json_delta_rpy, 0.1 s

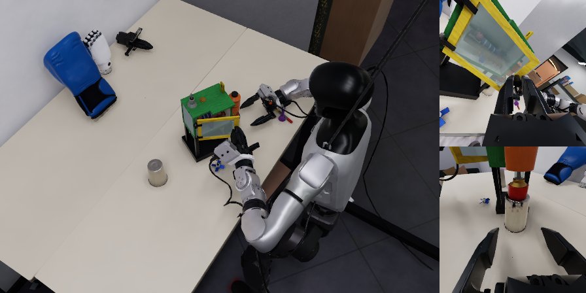R 307 -113 48, 54 79 -30, 83 -56 0, 75. L 265 47 173, 65 -76 5, -55 -43 72, 13. Camera -96 729 1237, 29 -48 -83, -85 -52 0

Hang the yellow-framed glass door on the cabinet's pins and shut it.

{"left": {"position": {"x": 1.2, "y": -1.9, "z": 0.3}, "rotation": {"roll": 0.0, "pitch": -0.1, "yaw": 1.3}, "grip": 0.00}}
